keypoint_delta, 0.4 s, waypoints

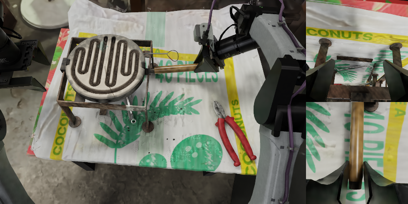R 157 582 422, -80 60 4, 1 -5 100, 25. L -310 532 345, 6 100 -1, -7 1 100, 87. Camera 646, 2 90 44, 100 -2 0

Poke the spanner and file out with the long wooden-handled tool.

R510506494502498488498502480 L500499499502500500499501500
